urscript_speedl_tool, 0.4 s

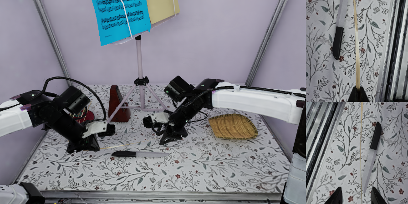R 22 500 388, -57 81 -11, -25 -4 97, 36. L -205 501 347, 40 91 7, 13 1 -99, 4. Camera 663, -1 65 76, 100 2 0

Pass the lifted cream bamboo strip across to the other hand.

speedl(in_tool([-0.001, 0.000, 0.000, 0.00, 0.00, 0.00]), a=5) # right
rq_move(154) # right
speedl(in_tool([0.001, 0.001, 0.000, 0.00, 0.00, 0.00]), a=5) # left
rq_move(255) # left
